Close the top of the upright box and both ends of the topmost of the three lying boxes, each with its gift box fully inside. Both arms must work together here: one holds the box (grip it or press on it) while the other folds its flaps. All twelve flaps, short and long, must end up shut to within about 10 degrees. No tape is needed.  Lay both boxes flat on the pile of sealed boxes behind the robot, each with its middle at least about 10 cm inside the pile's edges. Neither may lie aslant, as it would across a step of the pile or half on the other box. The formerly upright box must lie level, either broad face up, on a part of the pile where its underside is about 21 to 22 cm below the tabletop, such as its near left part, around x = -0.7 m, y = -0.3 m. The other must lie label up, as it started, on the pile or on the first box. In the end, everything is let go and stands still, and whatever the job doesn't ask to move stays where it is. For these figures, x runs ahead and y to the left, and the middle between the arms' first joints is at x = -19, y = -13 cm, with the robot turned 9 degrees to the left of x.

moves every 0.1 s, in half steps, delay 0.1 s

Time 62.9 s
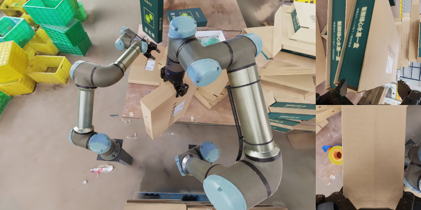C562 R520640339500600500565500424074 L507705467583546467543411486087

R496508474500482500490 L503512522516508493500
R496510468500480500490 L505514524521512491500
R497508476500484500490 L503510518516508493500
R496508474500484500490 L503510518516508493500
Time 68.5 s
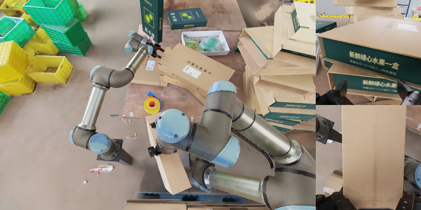C562 R512656275500600500594500533074 L518725494586541470470495405087

R498504494 L502504502502502498500
R498504494 L500508500
R500504494 L500506500502502498500
R500504496500498500490 L500506500
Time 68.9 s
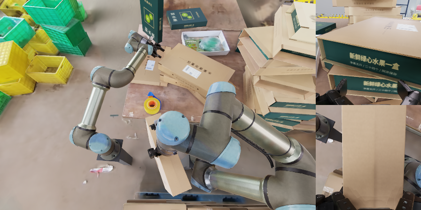C562 R511656274500600500594500534074 L518725494586541470469496405087

R498504496 L502504502502500498500
R498504494 L500504502
R498504494500498498490 L500504500502500500500
R500504494 L500498500504502498500
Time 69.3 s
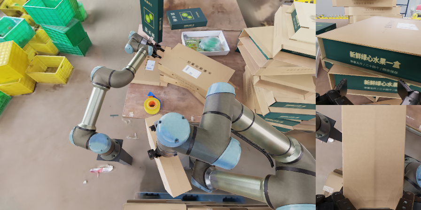C562 R511657273499600500594500535074 L519726494586541470469497405087

R500504496
R498502494500498500490 L502498500
R498502496
R498502496
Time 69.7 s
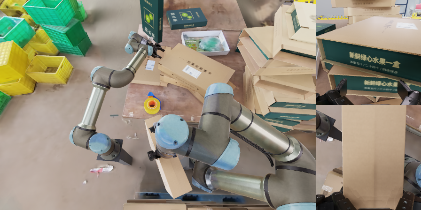C562 R511657272500600501593500536074 L519726494586541470468499405087

hold
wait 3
R499506490498496502490
R497510478498494502490
R496512468496490502490
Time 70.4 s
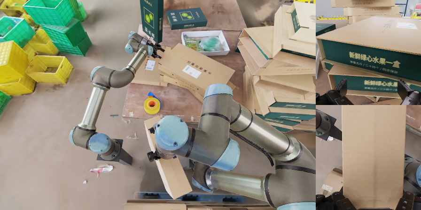C562 R511658271500600500593500537074 L519726494586541470468499405087

R496512468498492500490
R496512470498490500490
R498512470498492502490
R496512470498492502490
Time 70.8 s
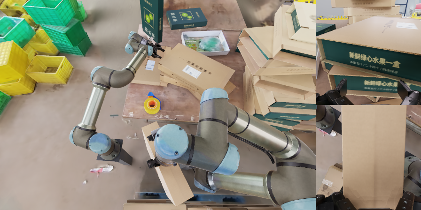C562 R510660265499600499590501543074 L519726494586540470468499405087

R496512470498492502490
R496510470498492500490
R498512472498494500490
R496512468498494502490
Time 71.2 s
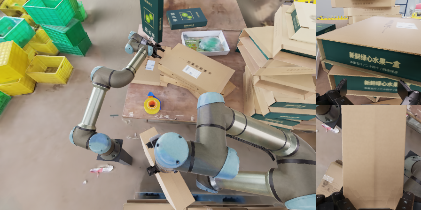C562 R509662260499600497588503547074 L519726494586540470468499405087

R496512470498494502490
R496510468498494502490
R498512470498494500490
R498512468
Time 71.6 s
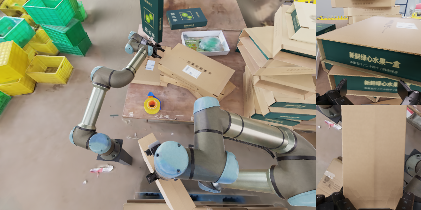C562 R509664254498600496586504550074 L519726494586540470468499405087

R498512472498494500490
R496512470
R496512472498494502490
R496512468498494502490
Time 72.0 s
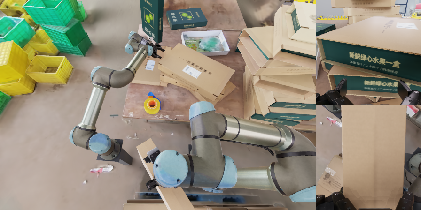C562 R508666249498600495585505553074 L519726494586540470468499405087

R496512470498492502490
R496512468498492500490
R496512470500494500490
R498512468498494500490
